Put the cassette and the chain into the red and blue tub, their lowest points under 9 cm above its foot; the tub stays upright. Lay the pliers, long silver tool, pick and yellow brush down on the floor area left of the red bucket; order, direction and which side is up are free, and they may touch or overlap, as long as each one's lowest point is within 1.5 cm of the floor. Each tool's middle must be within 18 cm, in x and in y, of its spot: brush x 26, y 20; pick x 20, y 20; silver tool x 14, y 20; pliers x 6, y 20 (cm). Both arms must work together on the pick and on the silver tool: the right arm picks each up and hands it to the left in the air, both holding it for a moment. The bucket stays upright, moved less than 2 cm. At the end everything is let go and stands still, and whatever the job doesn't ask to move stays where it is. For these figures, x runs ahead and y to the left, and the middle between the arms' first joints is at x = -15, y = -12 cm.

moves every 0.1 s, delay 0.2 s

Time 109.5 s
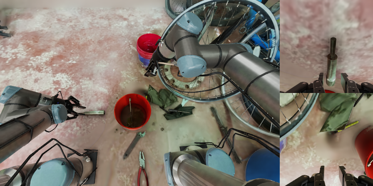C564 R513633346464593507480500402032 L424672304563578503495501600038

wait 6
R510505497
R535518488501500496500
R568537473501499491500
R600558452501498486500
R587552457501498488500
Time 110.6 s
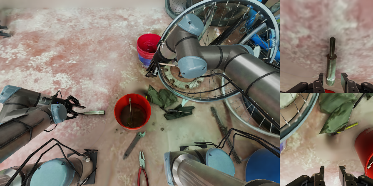C564 R517635345465593508480500402032 L423672304563578503494500600038

R598565439500497485500
R599574423498496484500
R578560435497497487500
R574565426496496487500
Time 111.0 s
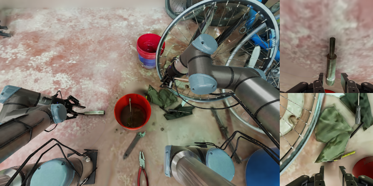C564 R541650333476597508482503402032 L423672304563578503494500600038

R562562427495496489500
R549553436495497491500
R533539453496498494500
R519524471497499496500
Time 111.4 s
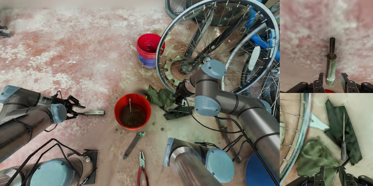C564 R559665315487599504485502401032 L423672304563578503494500600038

R510513484
R505506493
R502502497
hold
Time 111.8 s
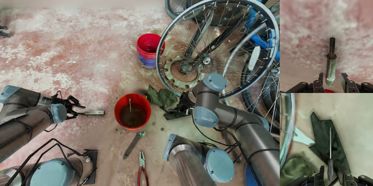C564 R563671308490599501486500401032 L423672304563578503494500600038

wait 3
R500503501
R500506501
R500511502500499501500
R499516502
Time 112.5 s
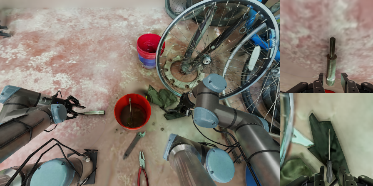C564 R564671308490600501486500401032 L423672304563578503494500600038

R499520502
R498523502500498500500
R498523501
R498522501
